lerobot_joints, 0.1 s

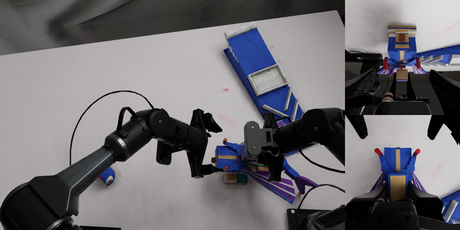R joints 17 67 -43 25 60 -75, 182 -152 158, 5 41 -91, 99 -14 -1, 31. L joints -38 97 -67 -45 48 -102, 195 -59 181, -9 -65 -76, 99 -13 -1, 99. Camera -4 -1 843, 42 6 -91, -8 -99 -10
{"right_j1.pos": 16.6, "right_j2.pos": 66.8, "right_j3.pos": -42.8, "right_j4.pos": 25.2, "right_j5.pos": 60.0, "right_j6.pos": -75.4, "right_grip.pos": 31, "left_j1.pos": -38.4, "left_j2.pos": 97.4, "left_j3.pos": -67.2, "left_j4.pos": -45.3, "left_j5.pos": 47.8, "left_j6.pos": -102.3, "left_grip.pos": 99}

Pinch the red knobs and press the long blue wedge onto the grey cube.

{"right_j1.pos": 16.6, "right_j2.pos": 66.8, "right_j3.pos": -42.8, "right_j4.pos": 25.2, "right_j5.pos": 60.0, "right_j6.pos": -75.4, "right_grip.pos": 0, "left_j1.pos": -41.3, "left_j2.pos": 99.9, "left_j3.pos": -68.9, "left_j4.pos": -42.6, "left_j5.pos": 45.9, "left_j6.pos": -106.5, "left_grip.pos": 100}
